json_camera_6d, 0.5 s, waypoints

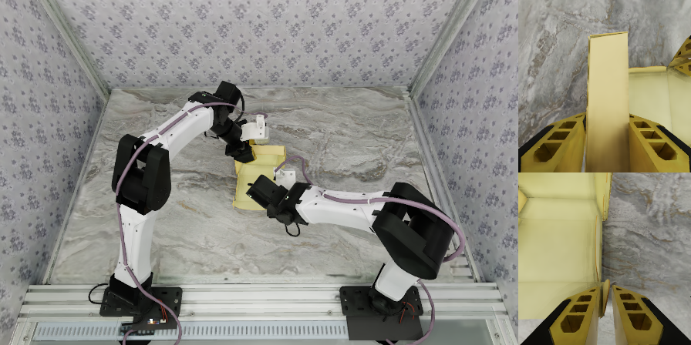R 70 87 888, 5 -1 100, 100 -1 -5, 12. L -18 -63 920, 57 43 70, -3 86 -50, 36. Camera 855, -1 -50 -86
{"right": {"position": [0.070, 0.087, 0.888], "rotation": [-0.014, -1.000, -0.013, 0.999, -0.013, -0.047], "gripper": 0.012}, "left": {"position": [-0.018, -0.063, 0.920], "rotation": [0.824, -0.261, -0.503, -0.035, 0.863, -0.504], "gripper": 0.036}}

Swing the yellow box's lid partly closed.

{"right": {"position": [0.068, 0.084, 0.886], "rotation": [-0.014, -1.000, -0.026, 0.999, -0.013, -0.044], "gripper": 0.000}, "left": {"position": [-0.017, -0.062, 0.920], "rotation": [0.824, -0.260, -0.503, -0.035, 0.863, -0.504], "gripper": 0.032}}
